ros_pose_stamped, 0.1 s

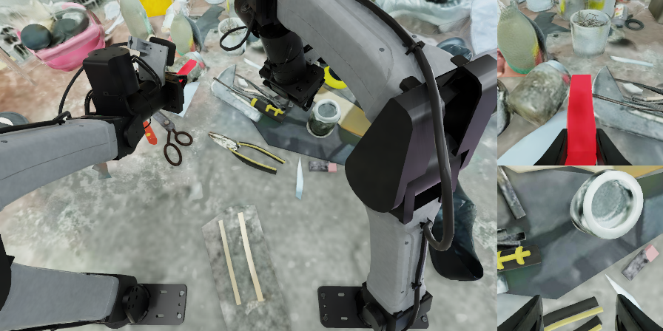R 387 -89 142, 8 -31 -95, -71 -68 16, 50. L 455 168 126, 85 -30 -43, -32 -95 2, 19. Camera 56 4 551, 40 1 -92, 1 -100 -1
right_pose: {position: {x: 0.3867, y: -0.0892, z: 0.1419}, orientation: {x: 0.911, y: -0.377, z: 0.100, w: 0.131}}
right_gripper: {position: 0.0496}
left_pose: {position: {x: 0.4552, y: 0.1681, z: 0.1264}, orientation: {x: 0.834, y: -0.131, z: 0.527, w: 0.097}}
left_gripper: {position: 0.0189}

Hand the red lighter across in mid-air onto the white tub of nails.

right_pose: {position: {x: 0.3906, y: -0.0842, z: 0.1390}, orientation: {x: 0.913, y: -0.374, z: 0.103, w: 0.124}}
right_gripper: {position: 0.0501}
left_pose: {position: {x: 0.5058, y: 0.2291, z: 0.1101}, orientation: {x: 0.849, y: -0.036, z: 0.526, w: 0.029}}
left_gripper: {position: 0.0135}
